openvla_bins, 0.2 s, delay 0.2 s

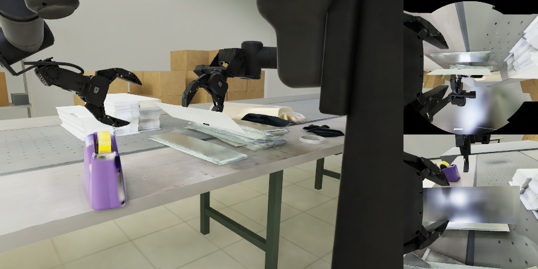R -22 -45 940, -50 85 -19, 63 50 59, 101. L -178 -83 856, 75 24 62, 30 -96 2, 108. Camera 254, 0 -98 -22

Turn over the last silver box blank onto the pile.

128 151 134 154 136 93 211 127 128 128 117 125 143 255
